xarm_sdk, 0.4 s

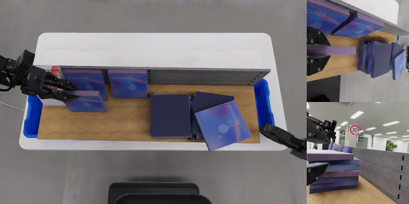R 317 -379 230, 50 86 -7, 5 -11 -99, 39. L 423 284 267, -8 -76 -64, -99 0 12, 18. Camera 165 3 1002, 30 1 -95, 2 -100 0
right.set_servo_cartesian([317.2, -379.2, 230.4, -94.1, -5.4, -29.8])
right.set_gripper_position(319)
left.set_servo_cartesian([423.4, 284.2, 266.6, 169.6, -49.4, -82.3])
left.set_gripper_position(147)

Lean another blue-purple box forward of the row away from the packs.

right.set_servo_cartesian([306.0, -375.2, 216.9, -90.1, -0.6, -30.2])
right.set_gripper_position(313)
left.set_servo_cartesian([423.5, 283.9, 266.6, 169.5, -49.3, -82.2])
left.set_gripper_position(0)
